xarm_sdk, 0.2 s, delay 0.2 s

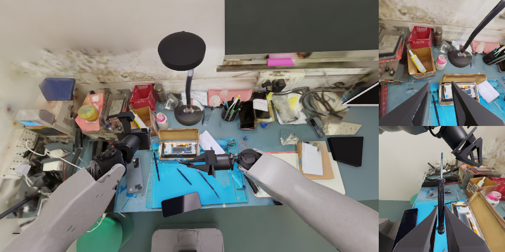R 516 -44 198, 0 98 -21, 100 0 0, 14. L 644 131 239, 74 -13 -66, -5 -99 14, 43. Base. Head 0 63. Camera 415 -54 774, 41 1 -91, -2 -100 -3
right.set_servo_cartesian([516.3, -44.4, 198.3, -179.9, -77.6, 89.9])
right.set_gripper_position(135)
left.set_servo_cartesian([643.7, 131.3, 238.7, 167.9, -47.6, 6.3])
left.set_gripper_position(408)
base.move(0.0, 0.0, 0.0)
head.move(0.0, 63.1)

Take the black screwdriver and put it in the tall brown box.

right.set_servo_cartesian([516.3, -44.4, 198.3, -179.8, -77.6, 89.8])
right.set_gripper_position(0)
left.set_servo_cartesian([608.1, 107.6, 252.6, 163.9, -46.2, 3.8])
left.set_gripper_position(423)
base.move(-0.3, 0.2, 0.0)
head.move(0.0, 63.3)
